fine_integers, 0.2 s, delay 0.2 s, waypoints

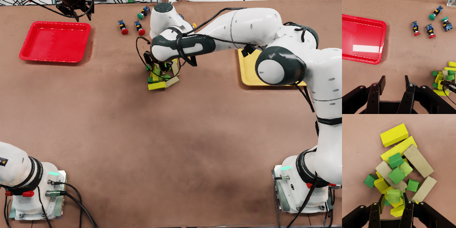R 483 48 53, -8 11 -99, -45 -89 -6, 44. L 573 327 305, 16 0 -99, 8 -100 1, 46. Camera -179 -14 1016, 41 0 -91, -2 -100 -1
48309,4779,5328,-29663,7085,1654,4440,57278,32743,30494,31249,1261,2475,4569

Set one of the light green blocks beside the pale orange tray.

48378,4809,5341,-29642,7078,1645,4107,55941,29905,28893,31378,1331,2672,4532
